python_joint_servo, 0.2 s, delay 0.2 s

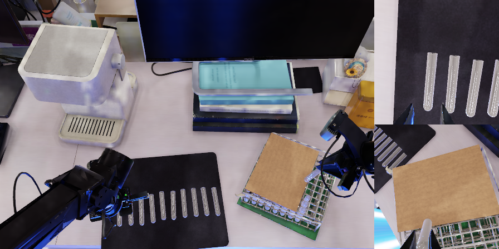R joints -11 94 83 -68 -40 -56, 346 -250 183, 23 60 -76, 79 -57 -21, 10. L joints -23 88 58 -45 -10 -35, 295 202 64, 24 5 -97, 22 -98 0, 22. Camera 3 -1 866, 54 4 -84, 2 -100 -4
right.servo_j([-0.186, 1.638, 1.454, -1.186, -0.703, -0.980])
right.gripper.move(0.010)
left.servo_j([-0.404, 1.541, 1.019, -0.793, -0.172, -0.609])
left.gripper.move(0.022)

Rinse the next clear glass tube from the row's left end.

right.servo_j([-0.141, 1.659, 1.493, -1.229, -0.556, -1.111])
right.gripper.move(0.004)
left.servo_j([-0.398, 1.548, 0.995, -0.762, -0.163, -0.518])
left.gripper.move(0.021)
